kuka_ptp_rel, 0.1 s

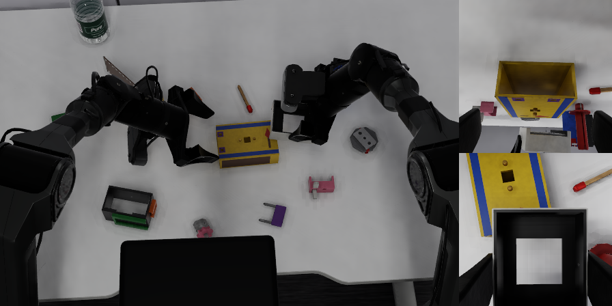R joints 12 117 -80 31 52 -90, 400 -133 76, 9 46 -88, 99 -14 3, 65. L joints -18 122 -77 -62 49 -70, 381 27 63, 4 -71 -70, 100 6 0, 84. Camera -193 17 1144, 45 -2 -89, -5 -100 0

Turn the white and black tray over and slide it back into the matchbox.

R: PTP_REL {A1 -0.22, A2 0.68, A3 0.10, A4 -0.65, A5 -0.11, A6 -1.80}
R: GRIP(53.8)
L: GRIP(84.2)
